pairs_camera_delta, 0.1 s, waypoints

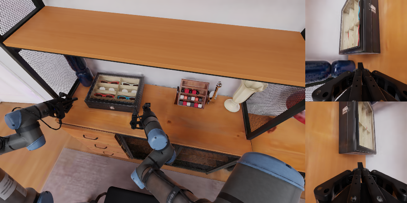R -47 36 860, -23 -40 89, 10 -92 -38, 0. L -469 -15 892, 43 -32 84, -5 93 37, 0. Camera 855, 0 -53 -85

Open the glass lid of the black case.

R: position x=-2 y=-1 z=+2 rotation rx=-0.5 ry=+0.2 rz=+0.4 grip=-1 | L: position x=-1 y=+1 z=+1 rotation rx=+0.2 ry=-0.2 rz=+0.8 grip=-1
